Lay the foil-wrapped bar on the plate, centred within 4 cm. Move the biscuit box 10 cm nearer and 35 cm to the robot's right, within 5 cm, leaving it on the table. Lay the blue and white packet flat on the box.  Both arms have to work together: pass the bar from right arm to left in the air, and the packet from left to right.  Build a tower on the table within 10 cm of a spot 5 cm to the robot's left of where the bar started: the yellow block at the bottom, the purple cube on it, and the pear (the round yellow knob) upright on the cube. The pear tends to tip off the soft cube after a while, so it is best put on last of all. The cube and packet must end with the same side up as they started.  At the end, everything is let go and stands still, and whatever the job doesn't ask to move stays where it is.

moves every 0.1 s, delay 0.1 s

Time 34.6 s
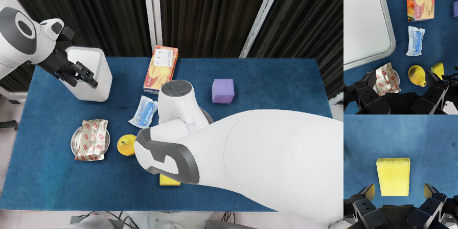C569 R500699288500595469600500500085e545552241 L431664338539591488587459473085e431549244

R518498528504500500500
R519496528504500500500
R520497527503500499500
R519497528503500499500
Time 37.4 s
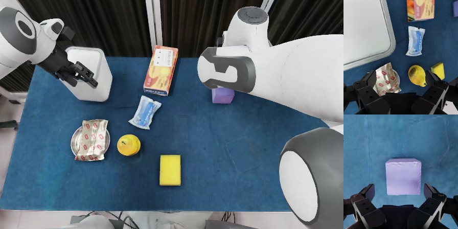C569 R543692354500600499600500499085e553559260 L431664338539591488587459473085e431549244

R504500505
R502499504
hold
hold
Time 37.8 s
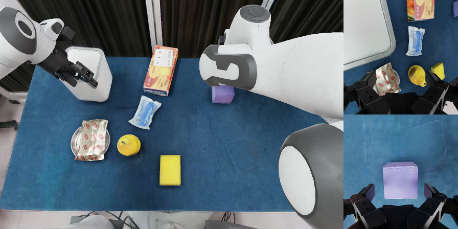C569 R544692355500600500600500499085e553560261 L431664338539591488587459473085e431549244

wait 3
R500505499
R500511499
R501520499
R501521500
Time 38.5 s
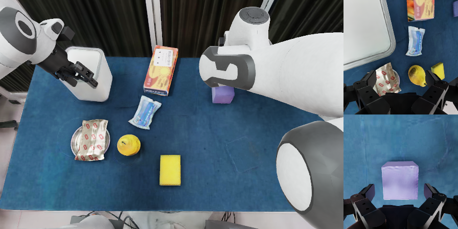C569 R545695355500600499600500499085e553561262 L431664338539591488587459473085e431549244

R500518500
R500508501
R500506501
R500508501
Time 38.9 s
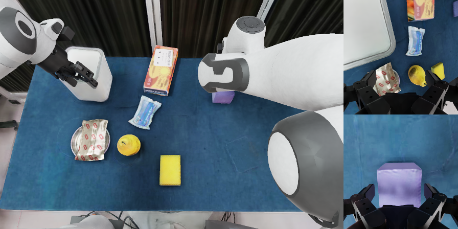C569 R545701355500600499600500499085e552564266 L431664338539591488587459473085e431549244

R499510500
R499509500
R500506501
R500507501
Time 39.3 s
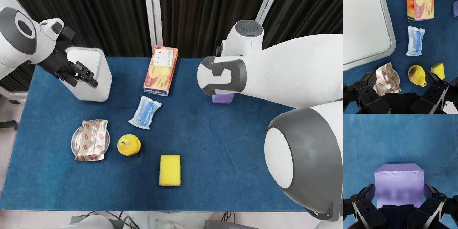C569 R545704355500600499600500499085e552565268 L431664338539591488587459473085e431549244

R500508501
R499505501
hold
hold
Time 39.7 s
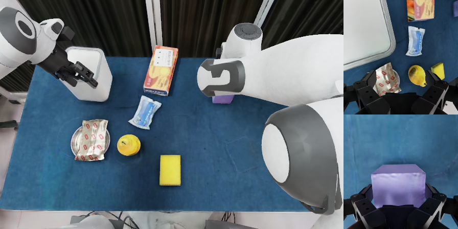C569 R545706355501600499600499499085e552566269 L431664338539591488587459473085e431549244

hold
hold
hold
R500499499501500500460
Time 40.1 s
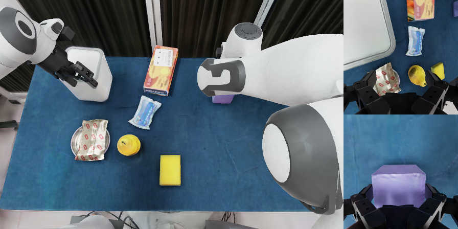C569 R545706355500600499600500499085e552566269 L431664338539591488587459473085e431549244

R500499499501500500460
R500499499500500500460
R500499500500500500460
R500498501500500500460
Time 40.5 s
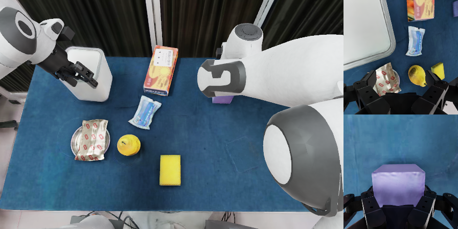C569 R545706355500600500600500499060e552566268 L431664338539591488587459473085e431549244

R500498500500500500460
R500491500500500500460
R499485499500500500460
R494478489
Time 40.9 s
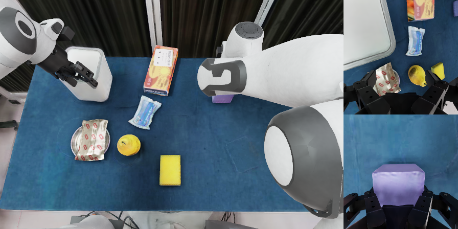C569 R545704355500600500600500499057e552565267 L431664338539591488587459473085e431549244

R488477480
R483486472
R482494472
R483500471
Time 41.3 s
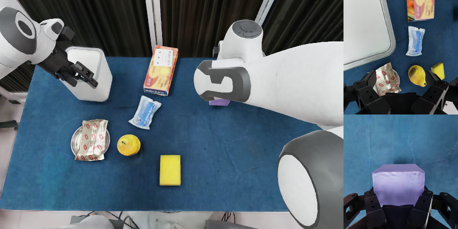C569 R539696347500600499600500500057e552559258 L431664338539591488587459473085e431549244

R482498473
R481496472
R482497472
R483498472
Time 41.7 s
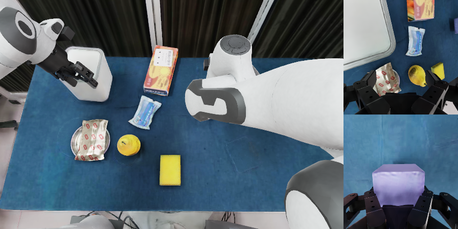C569 R531696335500600499600500500057e551555252 L431664338539591488587459473085e431549244

R483497472
R482496472
R482497472
R482498473
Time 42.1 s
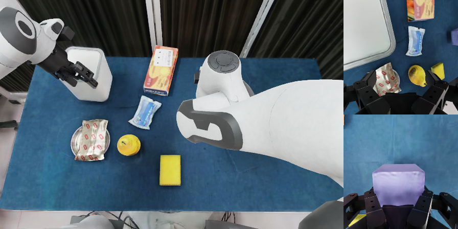C569 R524695323500600499600500500057e551552244 L431664338539591488587459473085e431549244

R482498473
R482497472
R482496472
R482497472
